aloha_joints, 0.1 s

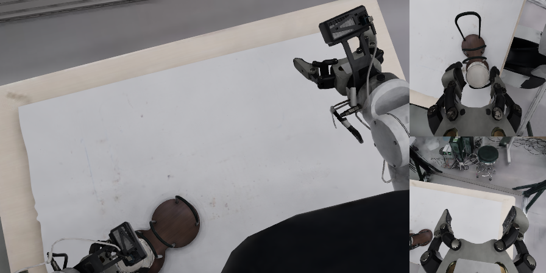R joints -89 -74 90 -127 -73 0 64, 457 -232 312, 81 15 -57, 18 -98 0, 120. L joints 122 -34 -82 -123 72 -36 -21, 195 195 157, 19 -60 -78, -95 -31 0, 56. Camera 188 57 1151, 19 -5 -98, -25 -97 0
[2.124, -0.596, -1.429, -2.138, 1.260, -0.621, -0.368, 0.46, -1.552, -1.296, 1.567, -2.225, -1.282, 0.006, 1.111, 1.00]

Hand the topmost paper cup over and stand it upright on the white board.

[2.176, -0.559, -1.498, -2.210, 1.197, -0.611, -0.409, 0.44, -1.556, -1.303, 1.570, -2.225, -1.264, 0.009, 1.113, 1.00]
